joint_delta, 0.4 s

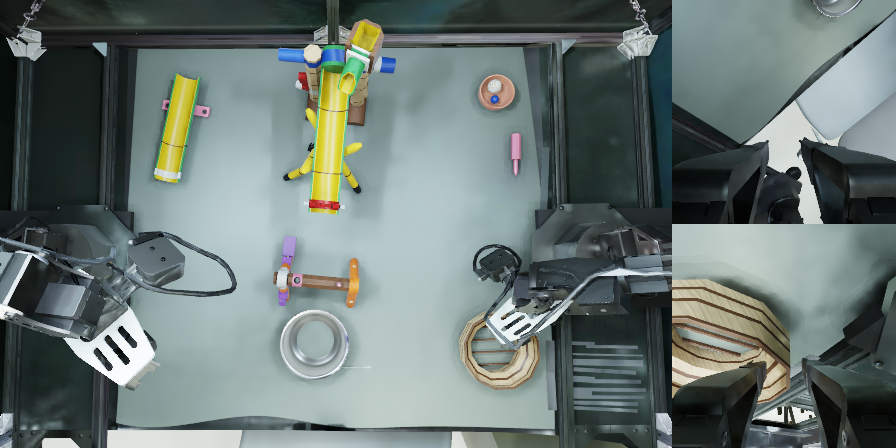R joints 9 -16 62 32 58 48, -129 -349 47, -42 -26 -87, 52 -85 0, 27. L joints -5 -27 20 -25 88 -57, -115 245 281, -42 -10 -90, -57 -74 35, 21. Camera 3 -2 854, 7 0 -100, 0 -100 0

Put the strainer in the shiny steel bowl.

R500501506502500498501 L499502500500500501501
